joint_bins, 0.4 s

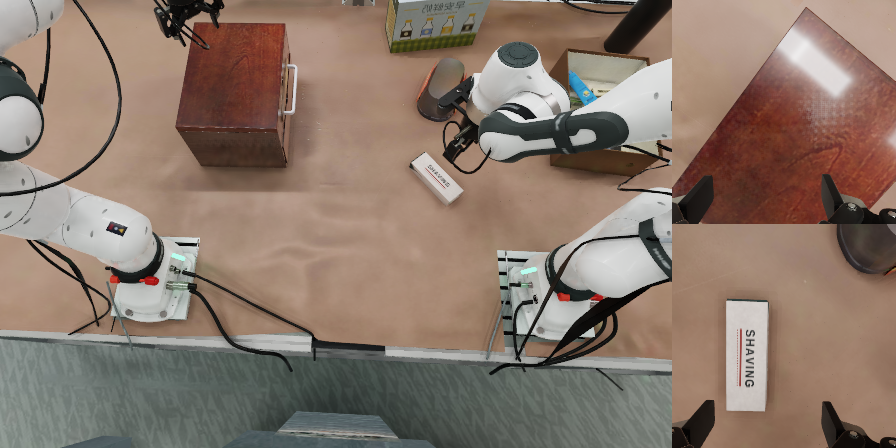R joints 44 -16 -4 -157 -4 142 1, 301 -279 151, 2 -1 -100, 66 -75 2, 88. L joints -16 -8 0 -120 -2 110 -54, 488 382 331, 0 0 -100, 63 -77 0, 88. Camera -248 27 1080, 34 2 -94, 4 -100 0

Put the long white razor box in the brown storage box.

131 144 133 127 129 145 133 255 128 128 128 128 128 128 128 255
